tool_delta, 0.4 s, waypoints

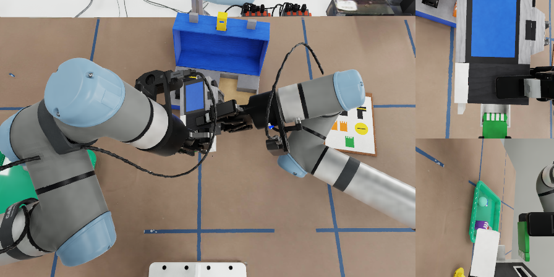R -6 571 245, -92 40 -8, -39 -92 -11, 61. L -23 546 179, 40 91 8, 91 -40 0, 25. Camera 821, 0 94 35, 100 0 0

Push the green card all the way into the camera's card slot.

R500500500500500500459 L503503503500500500475
